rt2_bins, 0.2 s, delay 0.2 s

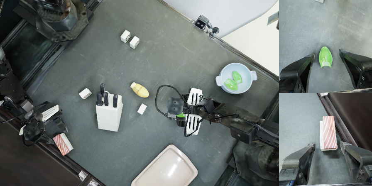R 377 -185 20, 28 73 -62, 93 -36 -1, 54. L 38 126 29, 16 -35 -92, -89 -46 2, 57. Camera 159 27 763, -12 -8 -99, -58 81 0

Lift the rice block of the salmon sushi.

0 128 128 128 128 128 128 46 128 128 128 128 128 128 19
